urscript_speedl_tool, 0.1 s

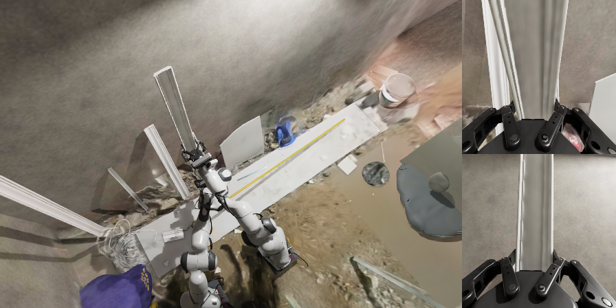R -298 1459 699, -53 -23 82, 84 1 55, 79. L -303 2019 693, -50 31 81, 86 2 51, 79. Camera 2371, -3 92 39, 100 3 0

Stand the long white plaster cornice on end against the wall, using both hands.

speedl(in_tool([-0.087, -0.031, 0.091, 0.04, -0.05, -0.06]), a=5) # right
rq_move(145) # right
speedl(in_tool([-0.039, -0.014, 0.094, -0.04, -0.05, -0.02]), a=5) # left
rq_move(143) # left
